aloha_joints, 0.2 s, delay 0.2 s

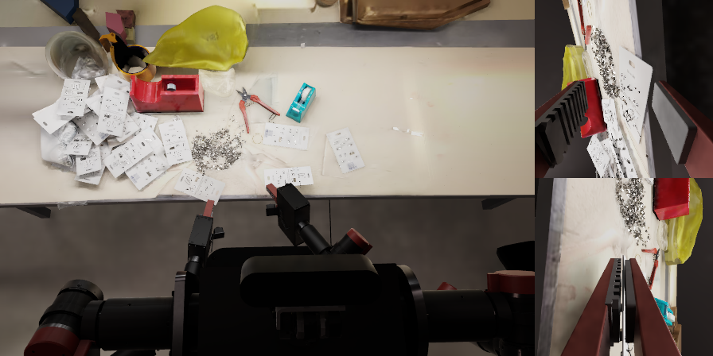R joints 102 -91 -140 -101 -14 51 -52, 333 27 71, 75 47 -47, 51 4 86, 2. L joints -45 -79 145 -117 95 46 17, 283 199 45, 90 -15 -41, -39 16 -91, 44. Camera 17 50 1187, 30 -1 -95, -2 -100 0
[-0.779, -1.374, 2.533, -2.041, 1.666, 0.804, 0.300, 0.63, 1.775, -1.592, -2.437, -1.762, -0.252, 0.890, -0.904, 0.03]

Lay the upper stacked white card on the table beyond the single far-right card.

[-0.779, -1.374, 2.533, -2.041, 1.666, 0.804, 0.300, 0.64, 1.871, -1.497, -2.283, -1.797, -0.106, 0.963, -0.929, 0.00]
